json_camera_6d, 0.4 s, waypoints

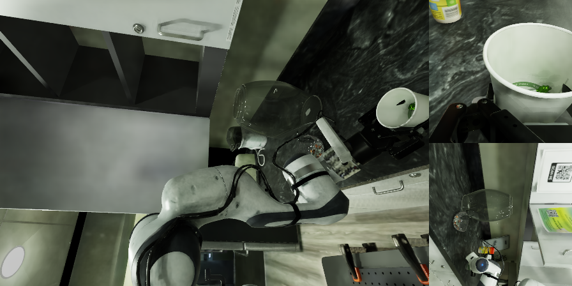R 454 -75 459, 56 -63 -54, 4 66 -75, 75. Camera 552, -99 -9 -13
{"arm": {"position": [0.454, -0.075, 0.459], "rotation": [-0.829, -0.395, -0.396, 0.039, 0.665, -0.746], "gripper": 0.075}}

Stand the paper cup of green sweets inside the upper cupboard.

{"arm": {"position": [0.396, -0.081, 0.466], "rotation": [-0.830, -0.391, -0.399, 0.045, 0.666, -0.745], "gripper": 0.076}}
